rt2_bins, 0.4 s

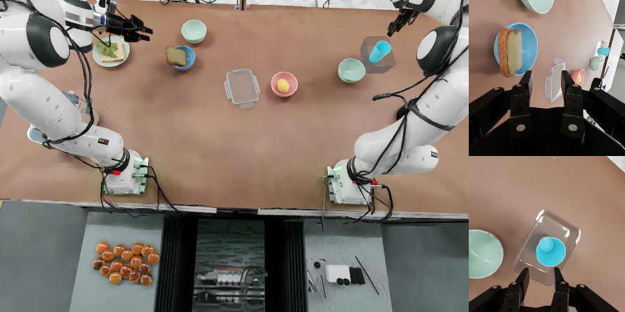R 643 -703 219, 7 -11 -99, 57 -81 13, 39. L 556 430 232, 22 -78 -59, 16 -56 81, 39. Camera -260 12 1116, 28 0 -96, 4 -100 1

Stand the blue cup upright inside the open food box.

1 128 128 128 128 128 128 142 128 128 128 128 128 128 145
